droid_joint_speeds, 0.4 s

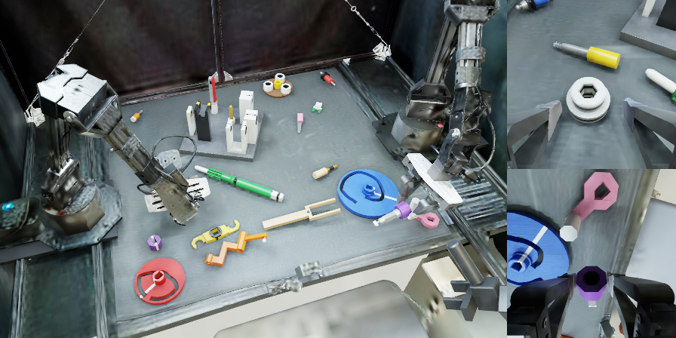R joints 64 -6 40 -21 48 -105, -254 -279 77, -2 30 -95, -100 -6 0, 34. L joints -34 19 41 43 77 -158, 12 228 27, 84 5 -54, 7 -100 2, 60. Camera -712 228 864, 64 -19 -74, -29 -96 0

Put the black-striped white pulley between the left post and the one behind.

[0.00, 0.00, 0.00, 0.00, 0.00, 0.00, 1.00, 0.05, 0.01, 0.04, 0.05, -0.06, -0.02, 0.00]
